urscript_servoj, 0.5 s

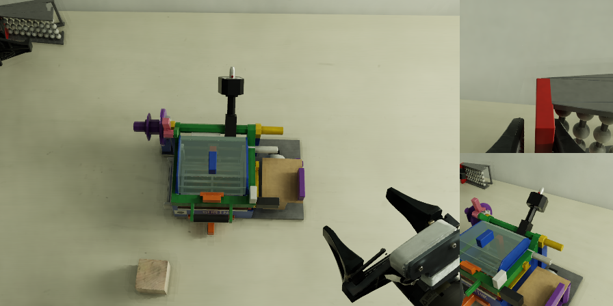R joints 43 24 -24 -21 25 22, 182 -190 271, 81 50 -32, 52 -85 0, 99. L joints 15 150 -100 22 -32 -17, 644 461 54, 96 12 -25, 12 -99 0, 17. Camera 3 2 849, 42 -3 -91, 0 -100 4
servoj([0.7466, 0.4119, -0.4123, -0.3748, 0.4429, 0.3761]) # right
rq_move(3) # right
servoj([0.2673, 2.6137, -1.7382, 0.3823, -0.5522, -0.2885]) # left
rq_move(213) # left

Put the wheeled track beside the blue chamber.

rq_move(1) # right
servoj([0.2612, 2.6199, -1.7408, 0.4005, -0.5354, -0.3011]) # left
rq_move(241) # left
